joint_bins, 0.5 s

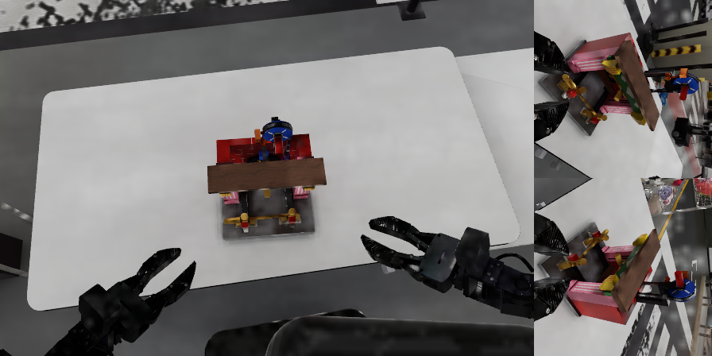R joints 22 -90 45 -130 -38 -21 -18, 260 -170 212, 62 63 -47, 72 -70 1, 24. L joints 66 70 12 -128 35 -10 -8, 275 193 211, 57 -68 -46, -77 -63 -1, 32. Camera 141 58 925, 35 -7 -93, -19 -98 0

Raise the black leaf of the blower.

done
